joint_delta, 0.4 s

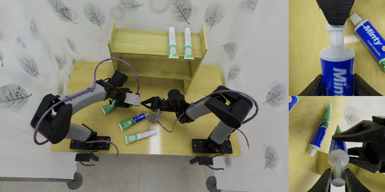R joints 50 99 24 56 -26 -110, 195 41 118, 21 93 -30, -13 33 93, 16. L joints -32 78 41 -32 19 67, 211 114 99, 12 -46 -88, -96 16 -21, 34. Camera -177 41 924, 46 0 -89, 3 -100 1

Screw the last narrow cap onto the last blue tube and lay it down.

R519539530512522508494 L502499499500503499479
